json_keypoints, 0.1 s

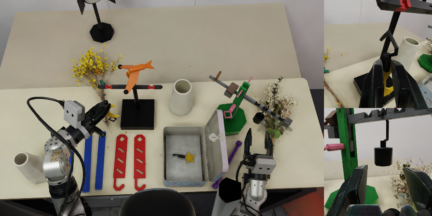R 285 -292 110, 96 -16 25, -16 -99 -1, 42. L 361 138 181, 75 -65 -10, -62 -75 21, 8. Camera -9 -3 864, 46 -2 -89, -5 -100 -1
{"right": {"points": [170.8, -273.1, 79.6, 290.4, -261.8, 110.0, 280.4, -322.7, 109.1]}, "left": {"points": [270.3, 216.3, 193.8, 351.9, 127.7, 184.5, 369.5, 149.0, 178.4]}}

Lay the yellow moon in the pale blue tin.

{"right": {"points": [170.7, -273.2, 79.6, 290.4, -262.1, 109.8, 280.4, -322.8, 109.0]}, "left": {"points": [273.6, 193.4, 186.9, 341.1, 94.7, 172.9, 355.3, 107.3, 166.5]}}
